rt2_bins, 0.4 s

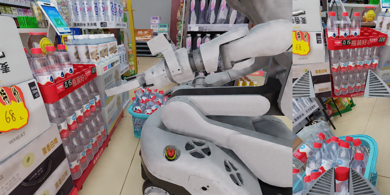R 318 -396 320, 69 -50 -53, -72 -52 -46, 29. L 337 253 613, 92 -2 -38, -2 -100 1, 119. Camera 88 673 782, 32 -86 -40, -94 -35 0

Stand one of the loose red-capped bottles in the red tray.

0 128 117 145 128 128 128 255 128 128 128 128 128 128 2
